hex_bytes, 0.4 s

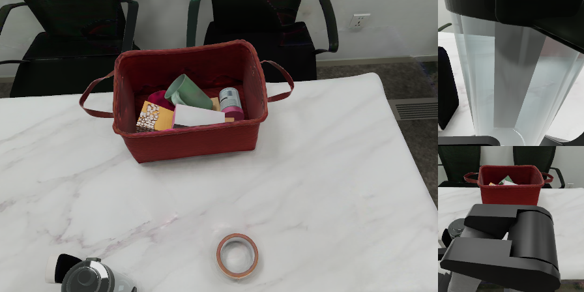R -227 739 33, -4 23 97, 99 -9 7, 74. Camera 765, -1 88 47, 100 1 0

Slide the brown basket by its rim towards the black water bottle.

7E47ED6DC7FE7E9805000
